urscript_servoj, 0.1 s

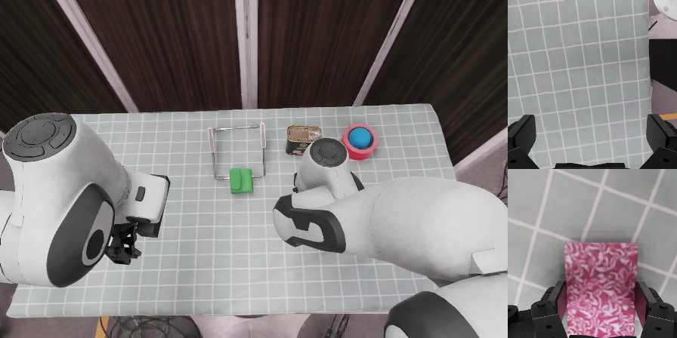R joints 11 21 7 -136 -6 158 41, 477 -98 21, 0 1 -100, -91 -42 0, 52. L joints -1 -39 -1 -154 -1 111 45, 319 241 289, -6 0 -100, -100 2 6, 85. Camera 192 9 907, 40 4 -92, 8 -100 -1
servoj([0.1843, 0.3748, 0.1137, -2.3807, -0.0965, 2.7519, 0.7215]) # right
rq_move(99) # right
servoj([-0.0107, -0.6881, -0.0154, -2.6897, -0.0111, 1.9425, 0.7847]) # left
rq_move(0) # left

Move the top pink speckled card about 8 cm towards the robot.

servoj([0.1817, 0.2599, 0.1316, -2.4785, -0.0752, 2.7372, 0.7167]) # right
rq_move(114) # right
